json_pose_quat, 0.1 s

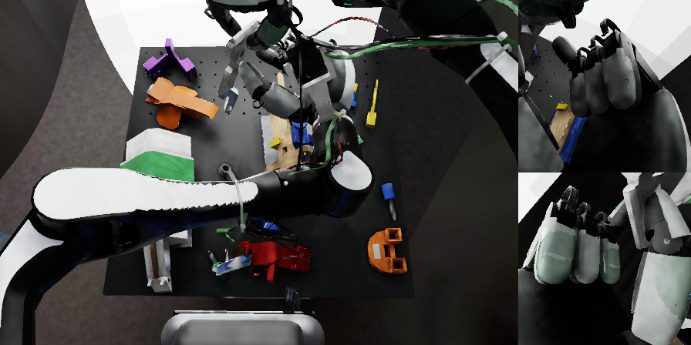R 548 42 229, -29 38 -88, -51 -84 -19, 9, tips 41 88 66, 43 57 73, 23 76 1, 39 72 -12, 53 71 -25. L 532 26 198, 33 89 -29, 86 -42 -29, 33, tips 33 -102 76, 36 -47 84, 15 -76 10, 30 -76 -4, 44 -76 -15. Camera 144 0 700, 39 3 -92, 2 -100 -3
{"right": {"position": [0.548, 0.042, 0.229], "rotation": [0.152, -0.939, 0.243, 0.191], "gripper": 0.009, "thumb": [0.041, 0.088, 0.066], "index": [0.043, 0.057, 0.073], "middle": [0.023, 0.076, 0.001], "ring": [0.039, 0.072, -0.012], "little": [0.053, 0.071, -0.025]}, "left": {"position": [0.532, 0.026, 0.198], "rotation": [0.409, -0.724, -0.351, -0.430], "gripper": 0.033, "thumb": [0.033, -0.102, 0.076], "index": [0.036, -0.047, 0.084], "middle": [0.015, -0.076, 0.010], "ring": [0.030, -0.076, -0.004], "little": [0.044, -0.076, -0.015]}}

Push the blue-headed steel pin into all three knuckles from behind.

{"right": {"position": [0.548, 0.043, 0.235], "rotation": [0.152, -0.938, 0.246, 0.191], "gripper": 0.000}, "left": {"position": [0.526, 0.022, 0.198], "rotation": [0.410, -0.724, -0.350, -0.430], "gripper": 0.039, "thumb": [0.033, -0.101, 0.076], "index": [0.036, -0.047, 0.083]}}
